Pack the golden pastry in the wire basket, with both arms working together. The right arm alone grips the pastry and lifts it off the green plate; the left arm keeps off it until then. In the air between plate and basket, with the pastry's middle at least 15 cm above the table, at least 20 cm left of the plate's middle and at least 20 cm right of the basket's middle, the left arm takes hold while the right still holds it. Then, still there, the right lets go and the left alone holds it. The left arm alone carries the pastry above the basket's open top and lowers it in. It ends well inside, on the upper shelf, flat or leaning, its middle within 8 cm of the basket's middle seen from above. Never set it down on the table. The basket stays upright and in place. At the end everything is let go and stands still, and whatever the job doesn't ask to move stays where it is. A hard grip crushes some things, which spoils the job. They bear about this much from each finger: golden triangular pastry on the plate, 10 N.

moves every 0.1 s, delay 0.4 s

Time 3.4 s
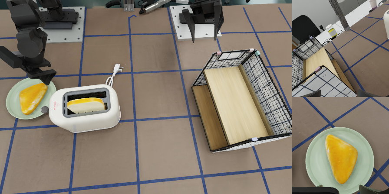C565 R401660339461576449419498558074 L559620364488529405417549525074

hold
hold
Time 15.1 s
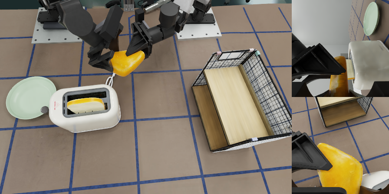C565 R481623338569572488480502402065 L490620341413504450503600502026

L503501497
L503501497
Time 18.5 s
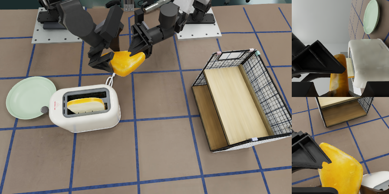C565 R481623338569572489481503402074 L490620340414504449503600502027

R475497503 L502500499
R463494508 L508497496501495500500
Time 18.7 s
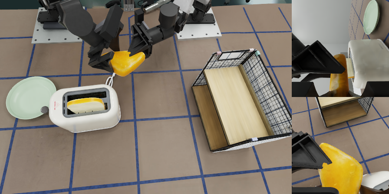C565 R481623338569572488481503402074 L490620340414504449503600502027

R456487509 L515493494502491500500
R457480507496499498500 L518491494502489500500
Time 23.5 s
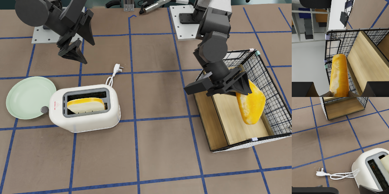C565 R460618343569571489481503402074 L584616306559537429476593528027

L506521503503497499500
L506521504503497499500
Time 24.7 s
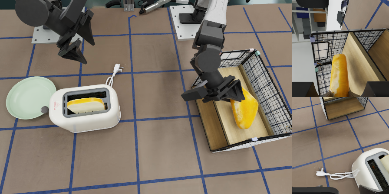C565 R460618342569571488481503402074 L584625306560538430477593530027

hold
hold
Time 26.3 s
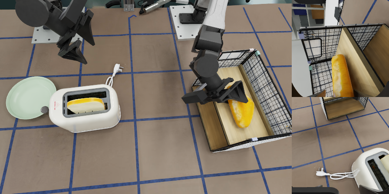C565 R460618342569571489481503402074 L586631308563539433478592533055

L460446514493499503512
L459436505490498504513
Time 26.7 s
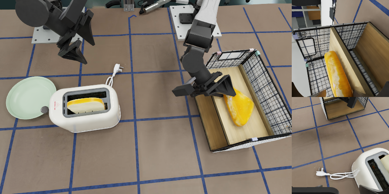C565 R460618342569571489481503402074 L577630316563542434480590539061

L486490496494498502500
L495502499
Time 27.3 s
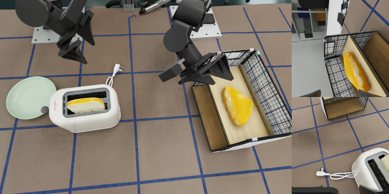C565 R460618342569571489481503402074 L565612316562538432478592532074

L496496500
L496498500
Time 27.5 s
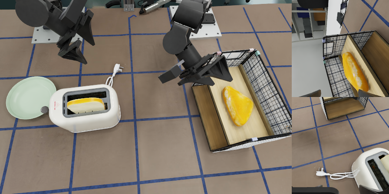C565 R460618342569571489481503402074 L565612316563538432478592531074

L497499500
hold
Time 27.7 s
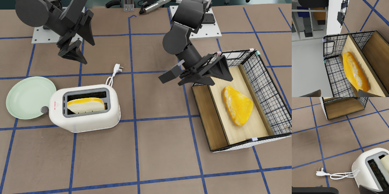C565 R460618342569571489481503402074 L565612316563538432477593530074

hold
hold
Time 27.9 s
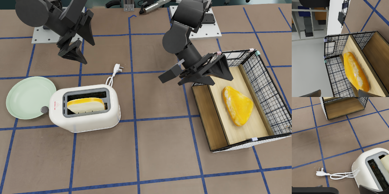C565 R460618342569571489481503402074 L564611316563537431477593529074

hold
hold
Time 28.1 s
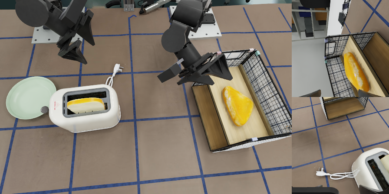C565 R460618342569571489481503402074 L564611316563537431477593529074

hold
hold
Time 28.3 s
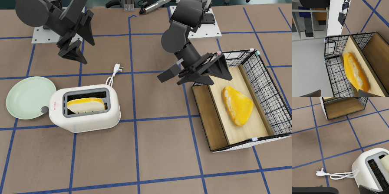C565 R460618342569571489481503402074 L564611316563537431477593530074

hold
hold
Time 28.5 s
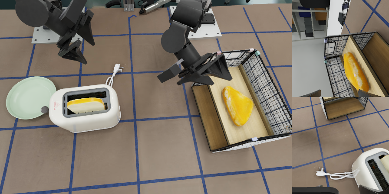C565 R460618342569571489481503402074 L564611316563537431477593530074

hold
hold
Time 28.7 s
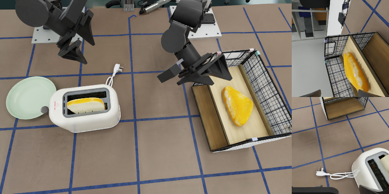C565 R460618342569571489481503402074 L564611316563537431477593530074

hold
hold
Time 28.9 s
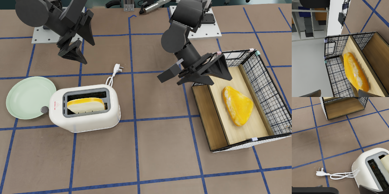C565 R460618342569571489481503402074 L564611316563537431477593530074

hold
hold
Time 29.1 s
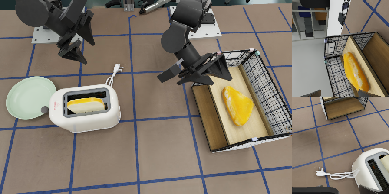C565 R460618342569571489481503402074 L564611316563537431477593530074

done
